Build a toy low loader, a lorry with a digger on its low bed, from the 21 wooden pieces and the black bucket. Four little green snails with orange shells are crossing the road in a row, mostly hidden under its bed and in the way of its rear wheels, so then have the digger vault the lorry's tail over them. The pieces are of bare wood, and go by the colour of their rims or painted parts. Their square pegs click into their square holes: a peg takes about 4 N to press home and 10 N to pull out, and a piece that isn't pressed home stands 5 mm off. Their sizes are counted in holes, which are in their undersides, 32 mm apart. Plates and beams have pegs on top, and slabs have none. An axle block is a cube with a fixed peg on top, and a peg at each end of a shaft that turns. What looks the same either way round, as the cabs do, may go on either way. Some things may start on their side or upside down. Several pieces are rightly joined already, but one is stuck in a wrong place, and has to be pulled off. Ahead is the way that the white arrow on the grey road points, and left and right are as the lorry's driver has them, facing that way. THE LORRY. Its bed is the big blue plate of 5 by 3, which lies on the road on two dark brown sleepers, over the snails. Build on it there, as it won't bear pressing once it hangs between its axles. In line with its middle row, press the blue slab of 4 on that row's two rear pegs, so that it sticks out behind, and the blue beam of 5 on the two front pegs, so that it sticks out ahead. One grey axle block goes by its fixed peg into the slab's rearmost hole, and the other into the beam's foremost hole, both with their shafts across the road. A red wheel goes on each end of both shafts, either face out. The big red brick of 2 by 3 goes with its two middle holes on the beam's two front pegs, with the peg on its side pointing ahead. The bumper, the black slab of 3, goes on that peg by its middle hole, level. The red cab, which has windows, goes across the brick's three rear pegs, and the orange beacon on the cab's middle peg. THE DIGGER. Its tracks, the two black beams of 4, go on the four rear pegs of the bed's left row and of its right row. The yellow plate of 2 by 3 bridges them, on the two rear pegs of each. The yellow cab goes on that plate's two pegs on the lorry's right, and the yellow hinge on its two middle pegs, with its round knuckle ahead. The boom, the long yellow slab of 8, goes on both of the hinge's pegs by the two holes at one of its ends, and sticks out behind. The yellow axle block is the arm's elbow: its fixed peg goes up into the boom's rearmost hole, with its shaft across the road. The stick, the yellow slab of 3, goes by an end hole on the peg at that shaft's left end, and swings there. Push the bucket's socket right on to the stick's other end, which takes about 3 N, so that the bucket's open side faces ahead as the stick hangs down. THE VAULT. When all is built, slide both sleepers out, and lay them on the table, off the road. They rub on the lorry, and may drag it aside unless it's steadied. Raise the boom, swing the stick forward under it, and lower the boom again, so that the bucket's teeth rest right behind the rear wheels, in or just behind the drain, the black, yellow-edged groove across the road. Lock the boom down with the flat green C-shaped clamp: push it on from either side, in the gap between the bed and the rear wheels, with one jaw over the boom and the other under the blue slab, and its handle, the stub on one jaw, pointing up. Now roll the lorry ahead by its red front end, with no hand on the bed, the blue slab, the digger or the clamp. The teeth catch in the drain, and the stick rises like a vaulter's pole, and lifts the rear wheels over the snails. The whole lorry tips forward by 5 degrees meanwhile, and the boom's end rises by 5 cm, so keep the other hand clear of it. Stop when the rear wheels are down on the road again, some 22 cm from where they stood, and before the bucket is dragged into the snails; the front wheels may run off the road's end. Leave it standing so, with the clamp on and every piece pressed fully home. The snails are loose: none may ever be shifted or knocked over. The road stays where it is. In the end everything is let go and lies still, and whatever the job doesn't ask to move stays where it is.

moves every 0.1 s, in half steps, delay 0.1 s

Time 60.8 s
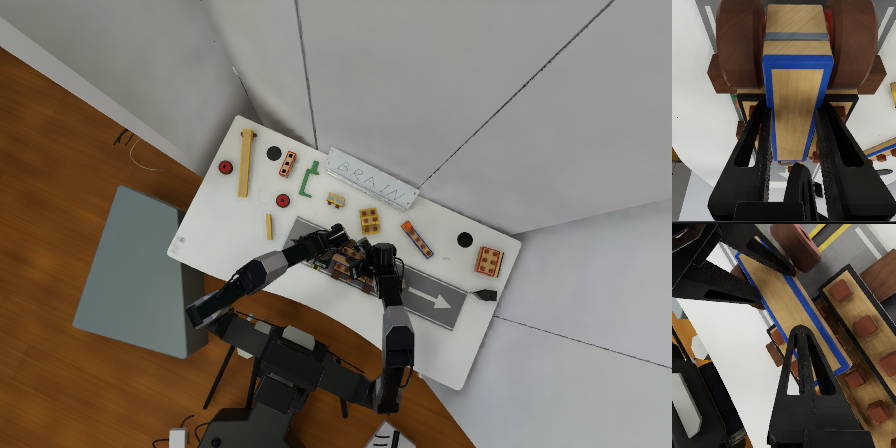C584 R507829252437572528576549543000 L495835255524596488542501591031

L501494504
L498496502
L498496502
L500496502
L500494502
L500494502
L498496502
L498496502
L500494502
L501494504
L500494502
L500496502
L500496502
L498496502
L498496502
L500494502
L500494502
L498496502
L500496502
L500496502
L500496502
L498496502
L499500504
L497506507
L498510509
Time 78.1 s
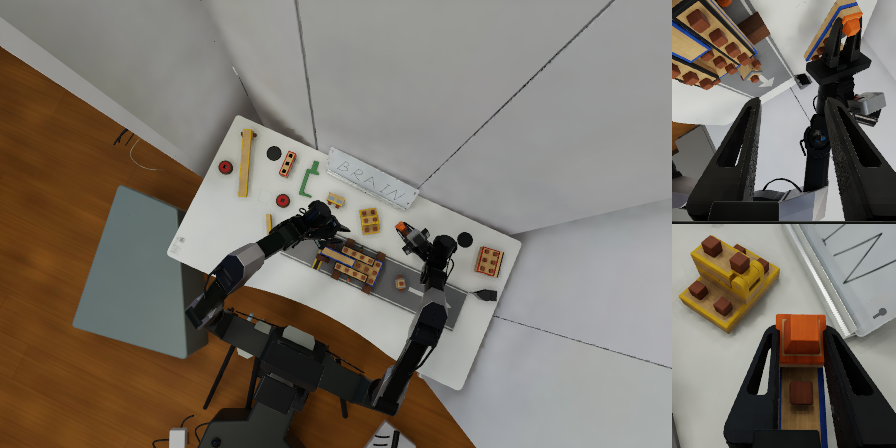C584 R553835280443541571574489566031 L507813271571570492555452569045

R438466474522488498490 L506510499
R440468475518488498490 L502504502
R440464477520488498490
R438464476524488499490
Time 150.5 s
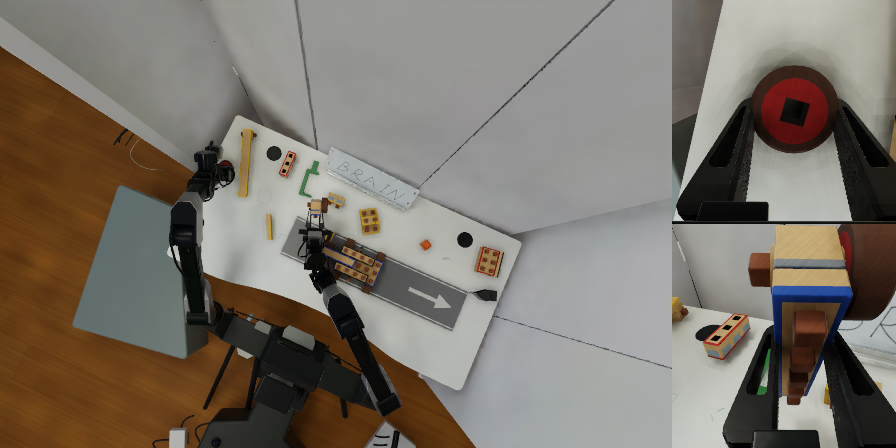C584 R481817296504493600600508496031 L394855341508587549599499486051

L502480508
L502468508
L500452508
L500436512508502498490
L501444516510502498490
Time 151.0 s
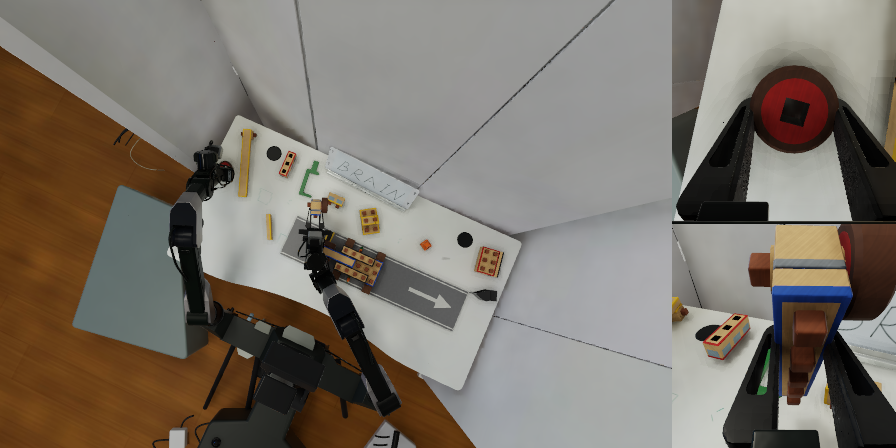C584 R481817296504493600600508496031 L394851340508588548599499486051

L498462513508502500490
L500480510
L500486508
L500488508
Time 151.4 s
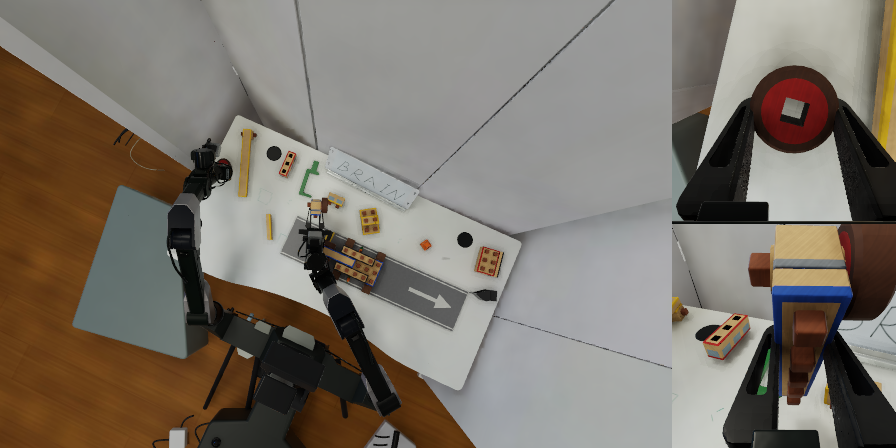C584 R481817296504493600600508496031 L394848341508587549599499485051

L502488508
L502488508
L502488508
L502488508
L502488508
L502488508
L502488508
L501488506
L501490506
L501494506
L501496504
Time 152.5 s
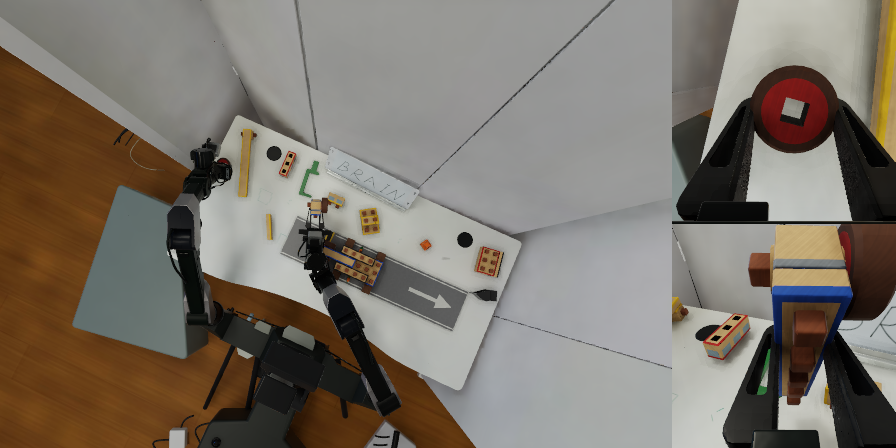C584 R481817296504493600600508496031 L394847341508586550599500485051

L501496504
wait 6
R506492480493506506490 L513480491495494495490
R513484463488514513490 L525462483488488492490
R512470451487514515490 L542454475483484487490
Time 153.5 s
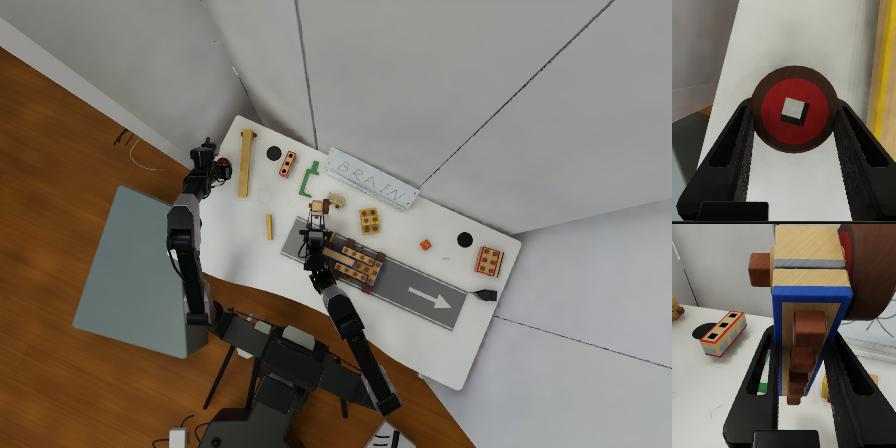C584 R483818292510499600599511490031 L395845339508588546599496490051

R512464451489514515490 L556456472482480483490
R511470471493508507490 L556468466478478484490
R504480489 L556474464476480484490
R504494499 L554474466476480482490
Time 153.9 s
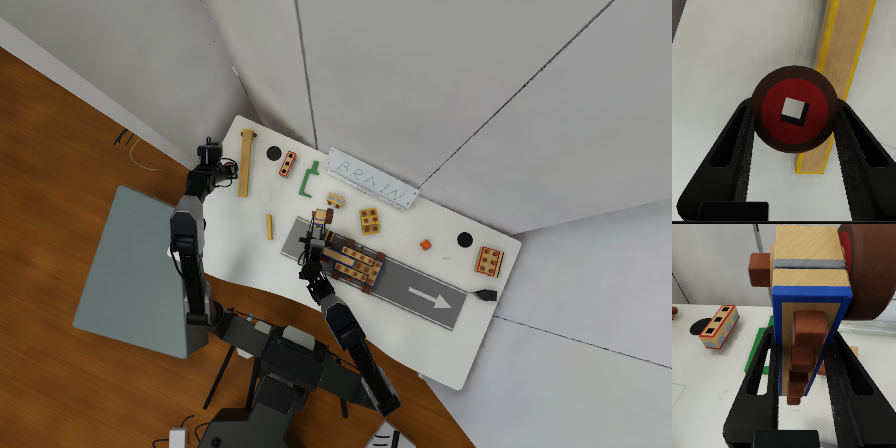C584 R484813286516504599597517484031 L405838333511593534599485507051

L552474467476478482490
L552474467476478484490
L554478465476480484490
L556478464476480482490
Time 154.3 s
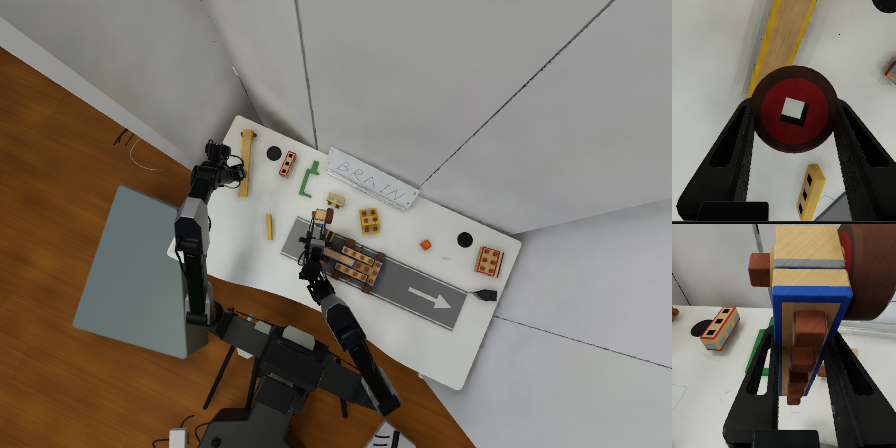C584 R484813286516504599597517484031 L415831326518596522593476526051

L554480465476478482490
L552480467476478484490
L552480465476478484490
L552480465476478482490
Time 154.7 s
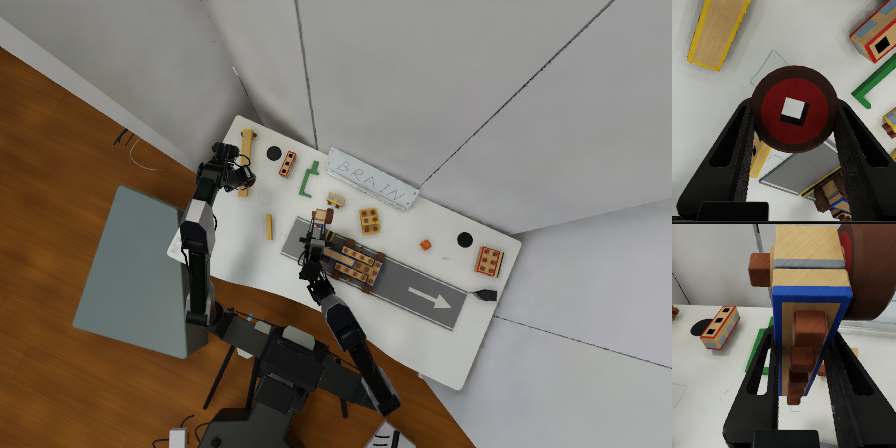C584 R484813286516504599597517484031 L425826320527596510584471546051

L552478465474480483490
L552478465474480485490
L552482467476478484490
L552480465476478484490
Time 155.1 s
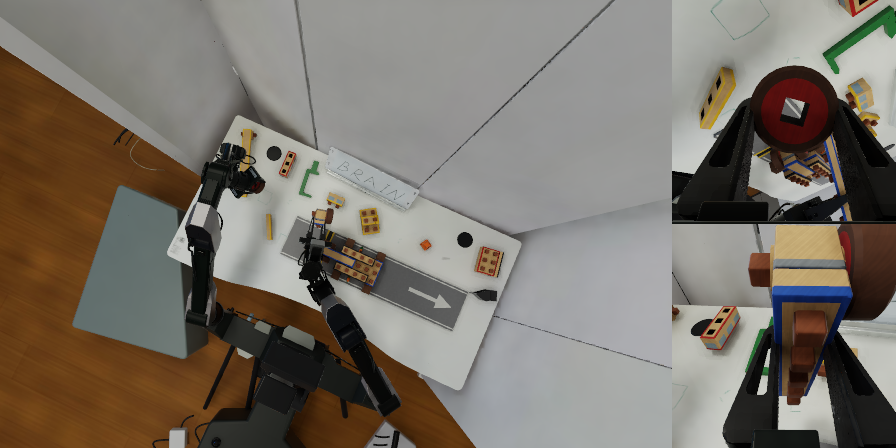C584 R484813286516504599597517484031 L435821313538592500571470564051

L552472463476478484490
L552472465476478482490
L552474463476480482490
L552472463478480484490
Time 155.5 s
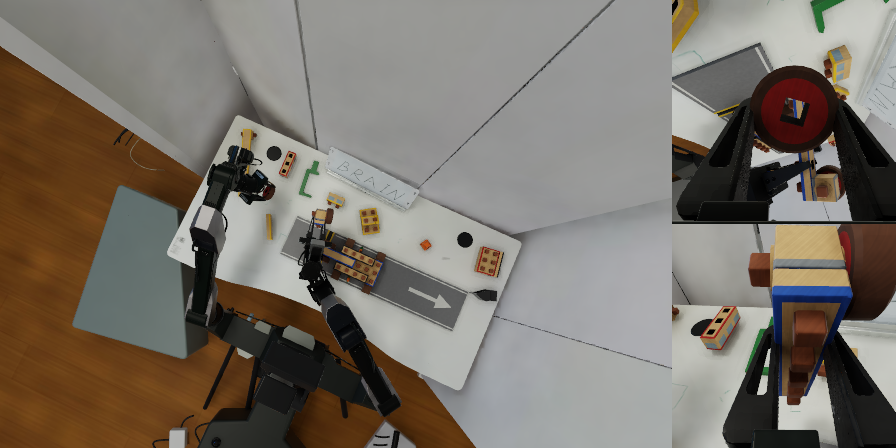C584 R484813286516504599597517484031 L444816306550586492556476579051

L551470461478478484490
L551466459478478482490
L549464459478480482490
L549464461478480484490
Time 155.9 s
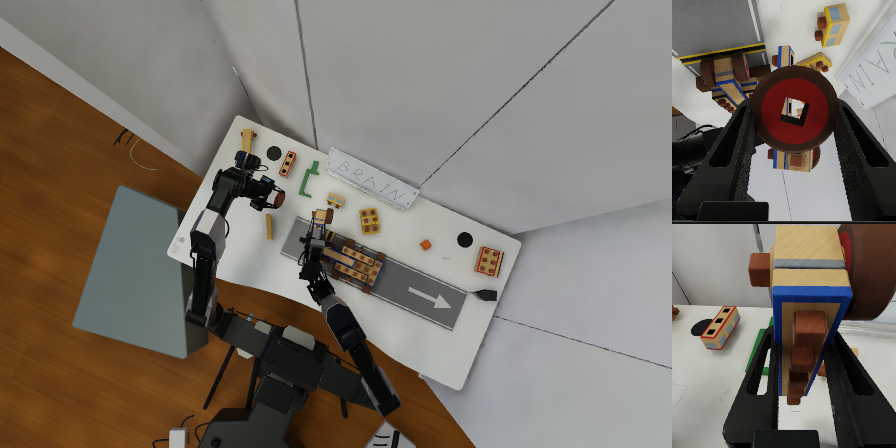C584 R484813286516504599597517484031 L454811300561578487539484591051

L551466461478478484490
L551468459478480482490
L545468460480482484490
L529476472488488490490
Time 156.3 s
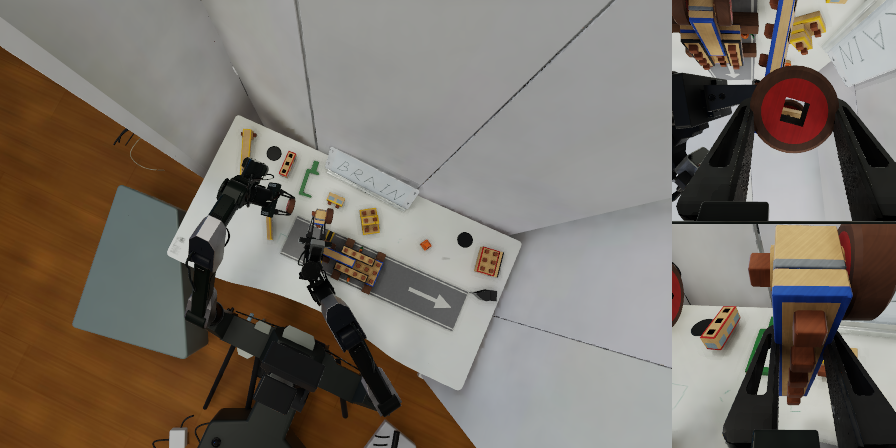C584 R484813286516504599597517484031 L464806294571569486522496597051

L526484478494494493490
L527490484495494495490
L529496484495496495490
L523496485
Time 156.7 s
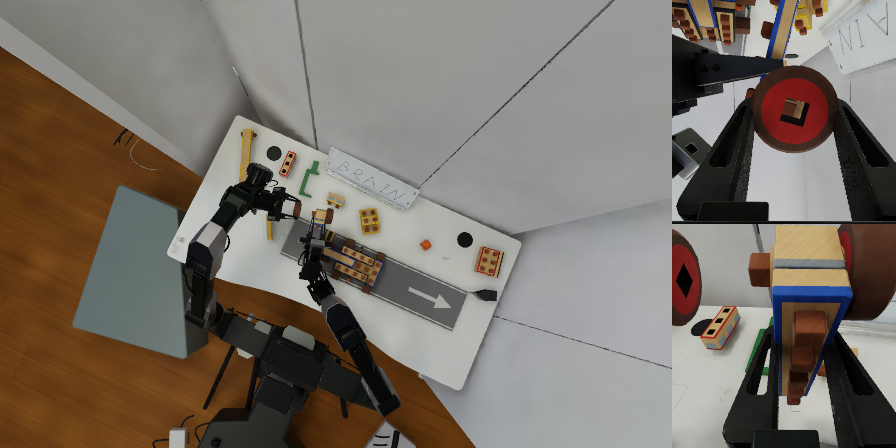C584 R484813286516504599597517484031 L469804291575565487518499598051

L518498488495498497490
L516498491
L511500492
L511502494
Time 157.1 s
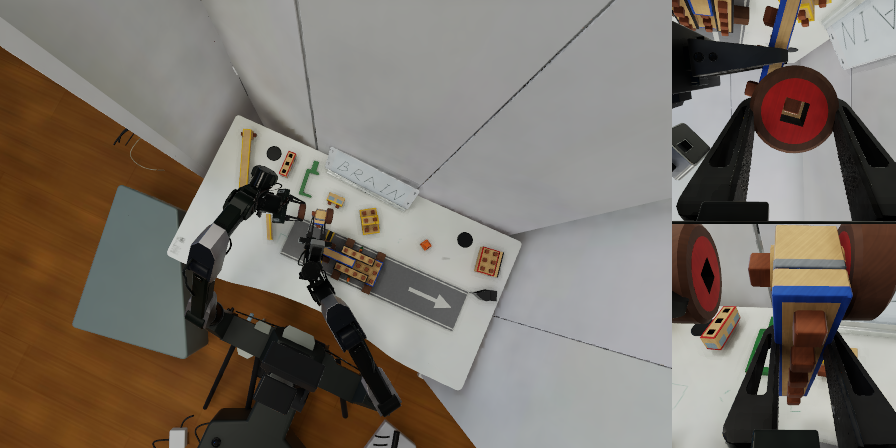C584 R484813286516504599597517484031 L472803290576564487517500599051

L511506496
L514508497
L509508496
L504506497
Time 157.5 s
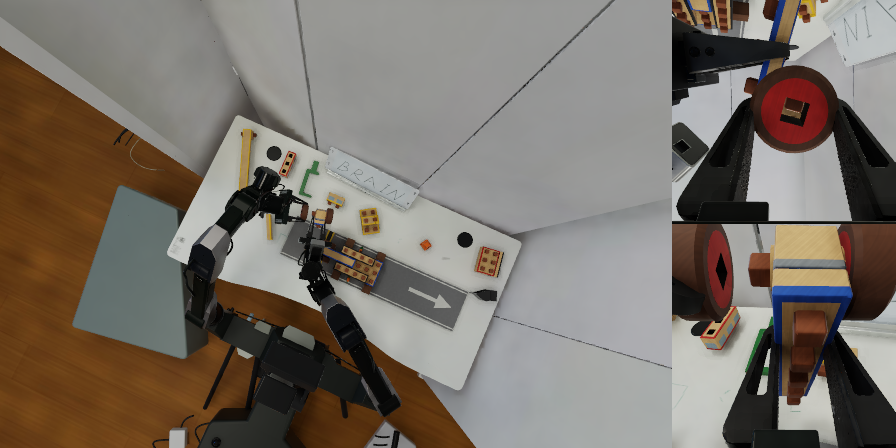C584 R484813286516504599597517484031 L474803289576563487517500599051

L502506500
L500506500
L500508498
L500506498
L500504498
L500504500
L500504500
L500504498
L500506498
L500506498
L500504500
L500504500
L500504500
L500504500
L500504500
L500504498
L500506498
L500504500
hold
L500504498
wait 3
L506502501498498502490
L513502502
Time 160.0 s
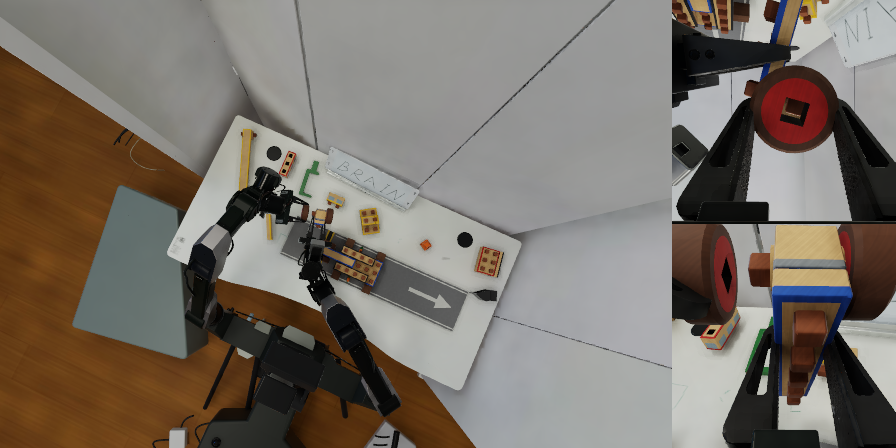C584 R484813286516504599597517484031 L474804289576564487516501599051

L515500501502498500490
L510502500
L506500499
L504500499
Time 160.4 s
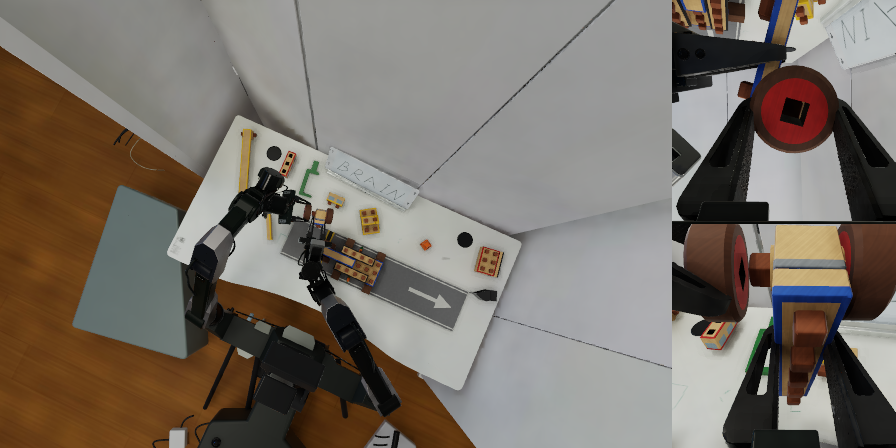C584 R484813286516504599597517484031 L476804289576564488515500599051

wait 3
L500494502504502497490
L501488504505502495490
L499490504
L498494502
